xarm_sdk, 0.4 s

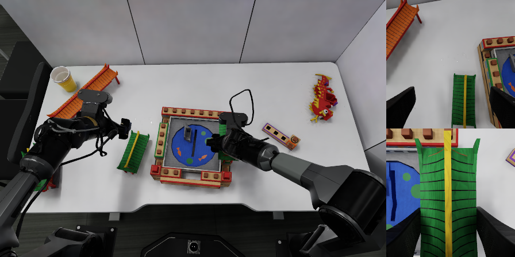R 298 -102 105, 38 -2 -93, -7 -100 -1, 66. L 320 248 204, 52 -9 -85, -18 -98 0, 98. Camera 2 -5 852, 42 2 -91, 1 -100 -2
right.set_servo_cartesian([298.1, -102.1, 104.6, -179.7, -22.3, -3.9])
right.set_gripper_position(561)
left.set_servo_cartesian([319.9, 247.7, 204.2, -179.9, -31.5, -10.3])
left.set_gripper_position(833)

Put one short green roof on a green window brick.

right.set_servo_cartesian([296.5, -99.2, 104.9, -179.6, -22.5, -3.5])
right.set_gripper_position(213)
left.set_servo_cartesian([319.8, 247.6, 204.0, -179.9, -31.5, -10.2])
left.set_gripper_position(836)
